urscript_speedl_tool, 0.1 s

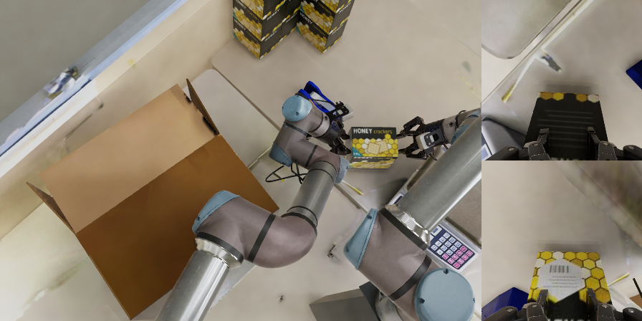R 508 1461 525, -64 77 2, -2 1 -100, 45. L 344 1464 527, 63 77 -7, 2 8 100, 46. Camera 1574, 0 95 31, 100 0 0

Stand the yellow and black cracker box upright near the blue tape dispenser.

speedl(in_tool([0.011, -0.003, 0.012, 0.00, 0.00, 0.00]), a=5) # right
rq_move(123) # right
speedl(in_tool([0.009, 0.004, 0.013, 0.00, 0.00, 0.00]), a=5) # left
rq_move(123) # left
